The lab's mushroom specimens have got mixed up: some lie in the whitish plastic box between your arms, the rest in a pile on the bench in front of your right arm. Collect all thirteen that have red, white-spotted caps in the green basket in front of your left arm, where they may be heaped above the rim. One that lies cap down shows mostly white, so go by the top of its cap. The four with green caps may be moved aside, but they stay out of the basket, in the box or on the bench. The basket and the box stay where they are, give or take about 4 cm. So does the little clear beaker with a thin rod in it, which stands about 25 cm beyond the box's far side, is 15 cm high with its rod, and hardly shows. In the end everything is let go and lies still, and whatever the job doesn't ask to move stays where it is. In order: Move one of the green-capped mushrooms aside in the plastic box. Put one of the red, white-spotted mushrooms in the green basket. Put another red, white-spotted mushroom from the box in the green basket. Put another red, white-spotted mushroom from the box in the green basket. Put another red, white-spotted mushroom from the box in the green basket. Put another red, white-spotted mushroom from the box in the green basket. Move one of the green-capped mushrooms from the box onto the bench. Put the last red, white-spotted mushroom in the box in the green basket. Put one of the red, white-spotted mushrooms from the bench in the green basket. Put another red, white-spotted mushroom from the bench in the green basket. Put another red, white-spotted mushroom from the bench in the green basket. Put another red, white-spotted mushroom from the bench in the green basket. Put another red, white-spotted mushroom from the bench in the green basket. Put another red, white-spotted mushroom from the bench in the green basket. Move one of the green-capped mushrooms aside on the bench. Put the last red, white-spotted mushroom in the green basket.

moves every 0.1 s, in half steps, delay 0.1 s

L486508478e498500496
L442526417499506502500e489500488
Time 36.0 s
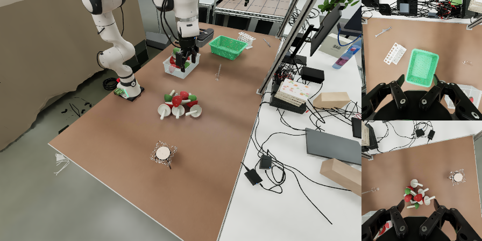C554 R506607411505600499439503421088e404549479 L641608642505600496457499410088e536553707

L372556333501514503500e478498475
L281590252499522504500e463498463
L315578299499516502500e469498471
L248596290501520503500e456498472
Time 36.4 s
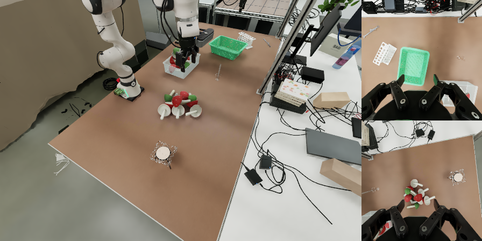C554 R506607411505600499439503421088e404549479 L617617613503600497448499415088e533553703

L332566376499510502500e467496488
L249588361499516502500e454496486
L318564408497510501500e465496495
L217590397499516502500e448496494
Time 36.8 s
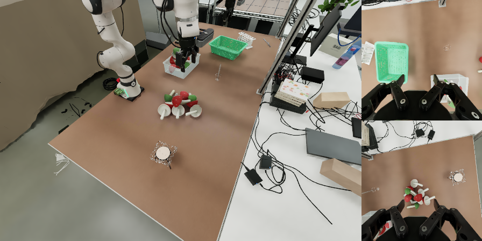C554 R506607411505600499439503421088e404549479 L583629590501600498439499420088e528553699

L292564436499510502500e461496500
L210586446500516500500e448496501
L296560473498510499500e463494509
L236576490500514500500e452494511
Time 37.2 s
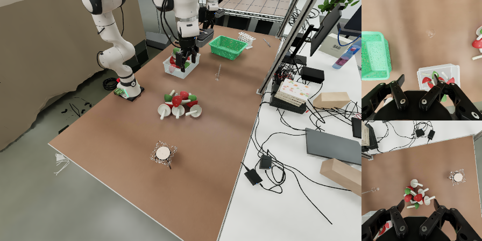C554 R506607411505600499439503421088e404549479 L544641579500600500432500427088e521553696

L217582518500516500500e448494516
L286562524498512499500e460494519
L304558539498510499500e464494521
L373538537497506501500e475494522
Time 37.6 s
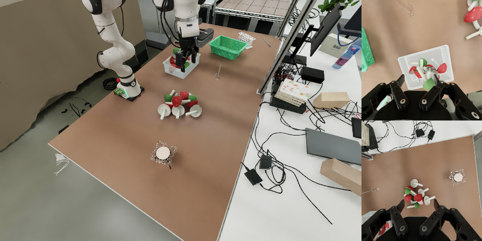C554 R506607411505600499439503421088e404549479 L505653581500600502425501433088e515553696

L432520526e485494522
L472506517
L496496509496496499500
L503492507496494499500
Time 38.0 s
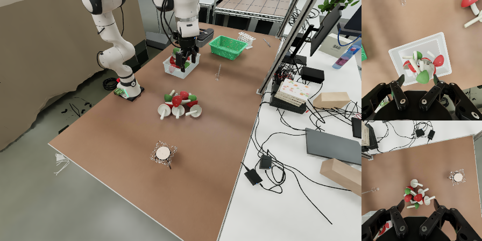C554 R506607411505600499439503421088e404549479 L497656584500600503424502435088e513553696

L502492504496496499500
L501492506496496499500
L501494506
L499496504
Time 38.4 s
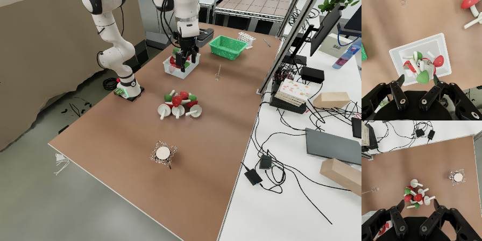C554 R506607411505600499439503421088e404549479 L497655584500600501425501434088e513553697

hold
hold
hold
hold
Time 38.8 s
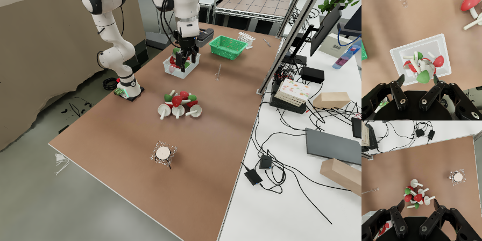C554 R506607411505600499439503421088e404549479 L497655584500600500425501434088e513552699

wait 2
L502506501502492501500
L504512505503484502500
L506520509505472506500
L507528512507462507500
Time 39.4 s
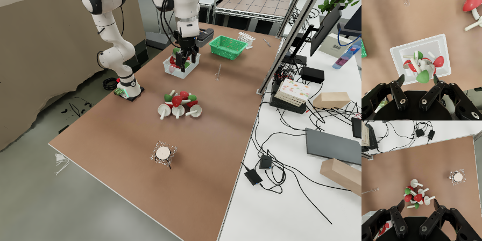C554 R506607411505600499439503421088e404549479 L497656585499600501430500429088e513552698

L507532512509456508500
L508534510510452510500
L509540508510452510468
L510544510510452510468
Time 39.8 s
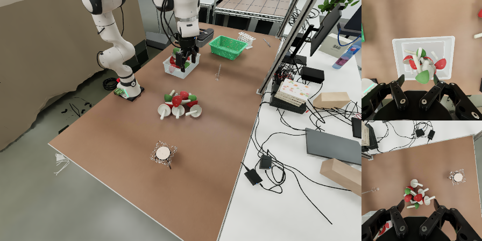C554 R506607411505600499439503421088e404549479 L498660588493600505448501414085e514552698

L510544510510450510472
L509544508510450510482
L507548507509456508491
L505554506508462506500
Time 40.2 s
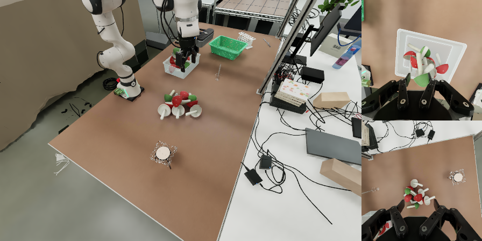C554 R506607411505600499439503421088e404549479 L499666590487599508471503404056e515553696

L501566506505474503500
L496576502503486502500
L493576503502494501500
L490570500
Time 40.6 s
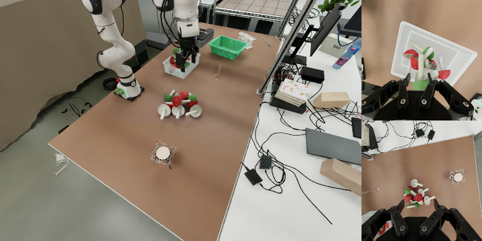C554 R506607411505600499439503421088e404549479 L500676591485599508482505402056e516554693

L488564499
L486560500
L486556500
L487554498
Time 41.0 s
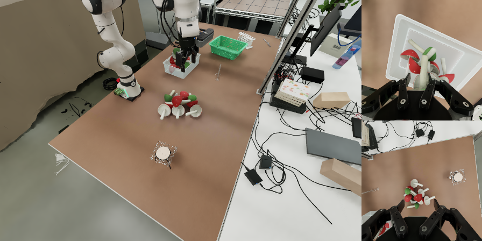C554 R506607411505600499439503421088e404549479 L499684592484598508483505402056e517555689

L489538498501502498460
L492526497501502498460
L495514497501502498460
L497510498501502498460
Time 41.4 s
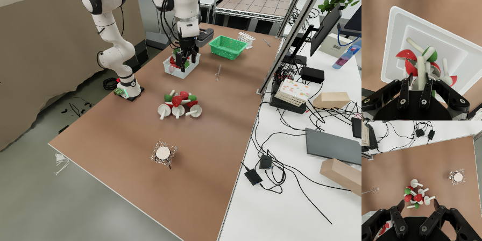C554 R506607411505600499439503421088e404549479 L498688592484598507483504402033e517556687

L496508499504502498467
L496510499504502498477
L497490501504502498477
L500472500504504498477
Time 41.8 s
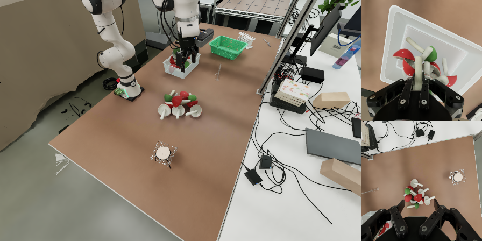C554 R506607411505600499439503421088e404549479 L497688592484598507483504402023e517556687

L500448500
L504424501
L506400502
L508386503
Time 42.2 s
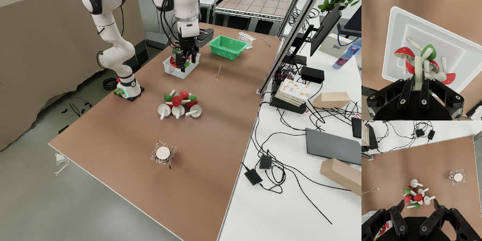C554 R506607411505600499439503421088e404549479 L496682591484598508482505402023e516555689

L508390506
L508402506
L507432507
L507456507
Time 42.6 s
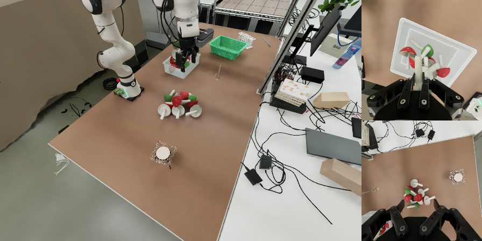C554 R506607411505600499439503421088e404549479 L497670591485599507481505402023e515553695

L504474508
L505482506
L504484505
L504484505
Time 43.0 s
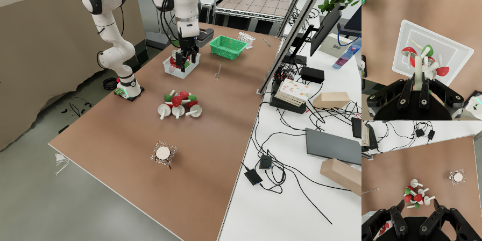C554 R506607411505600499439503421088e404549479 L497668591485599508481505402023e514553696

L503484502
L502486501
L500490500
L499496502
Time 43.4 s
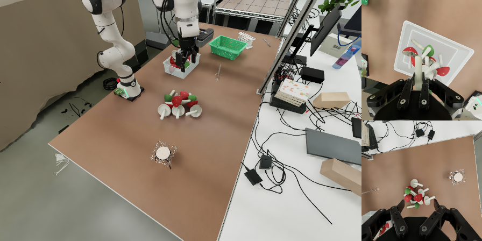C554 R506607411505600499439503421088e404549479 L497666592485598509482506402023e515553696

hold
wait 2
L500504493500510500490
L500506486500518500490
L500512471500534500490
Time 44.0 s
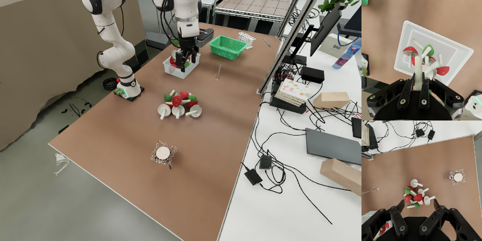C554 R506607411505600499439503421088e404549479 L497666592485598509480506402023e515553696

L500518457500546500490
L501524445501554498490
L498530438501558498490
L495532436501560498490
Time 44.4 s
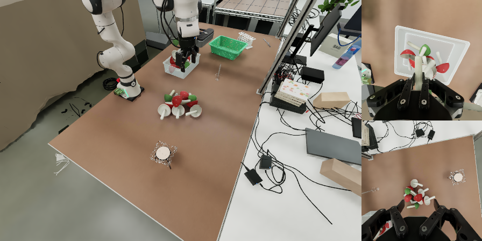C554 R506607411505600499439503421088e404549479 L498667587486598512459505409023e516555691

L496532435501562498490
L495532436501562498490
L497530437501562498490
L497532440501562498490
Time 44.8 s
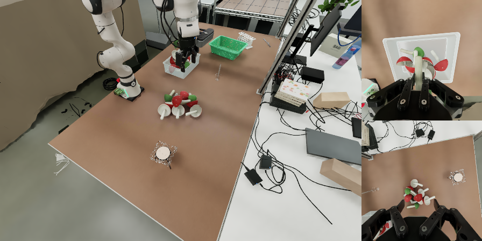C554 R506607411505600499439503421088e404549479 L497670580490598515435505424023e517559682

L496534442501562498490
L495536446501562498490
L496538449501562498490
L495544451501558498490
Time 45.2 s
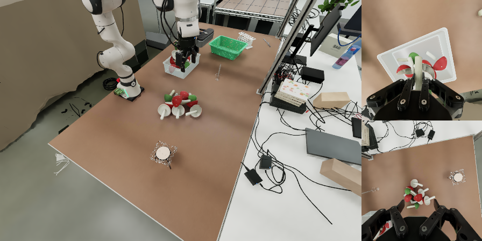C554 R506607411505600499439503421088e404549479 L497673574495598517416505445023e519563674

L497548452501554498490
L497566452501538498490
L495584453501524498490
L495600461500514500490
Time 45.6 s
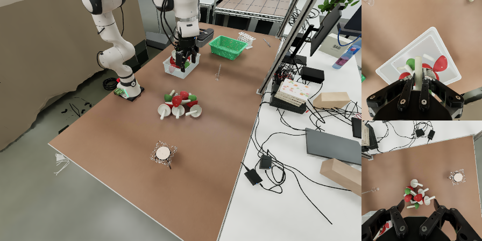C554 R506607411505600499439503421088e404549479 L497680570499598518408506462023e519568668

L495610465498510499490
L496614471496508499490
L496612473496508499490
L497600476494506498490
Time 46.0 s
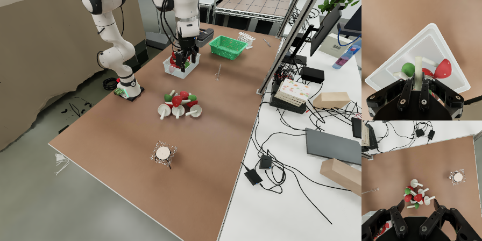C554 R506607411505600499439503421088e404549479 L497694569498598520407506464023e520574662

L497586479494506498490
L497574479495506497490
L497568483495506497490
L496556485495506497519
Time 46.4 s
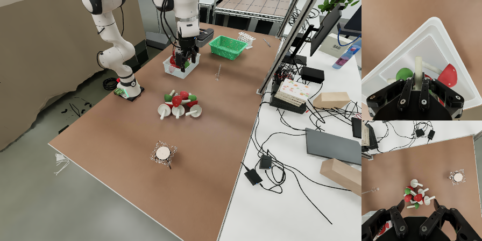C554 R506607411505600499439503421088e404549479 L497702567498598520407505464023e521578658

L495546489495506497519
L497538491497506498519
L498530489495504497511
L498504484495504497500
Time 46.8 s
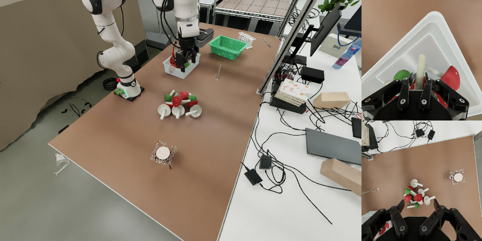C554 R506607411505600499439503421088e404549479 L497705568498598520407505465042e521579657

L497478479495504497500
L497448479495504497500
L500420483
L505390503499504497538
